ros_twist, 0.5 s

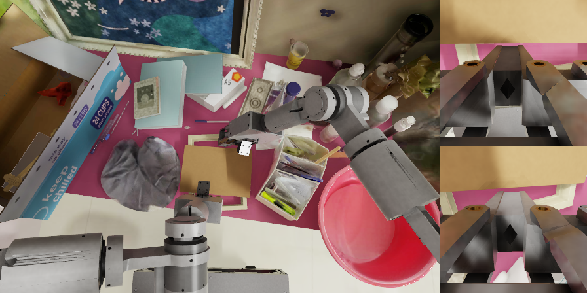R 594 -46 42, 8 45 -89, 3 89 45, 0. L 436 0 35, 20 -2 -98, -8 -100 0, 0. Camera 371 -45 775, 27 1 -96, 1 -100 -1

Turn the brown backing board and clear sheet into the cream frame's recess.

right_twist: {linear: {x: 0.002, y: -0.001, z: -0.008}, angular: {x: 0.00, y: 0.00, z: 0.00}}
right_gripper: {position: 0.000}
left_twist: {linear: {x: 0.003, y: -0.001, z: -0.005}, angular: {x: 0.00, y: 0.00, z: 0.00}}
left_gripper: {position: 0.000}
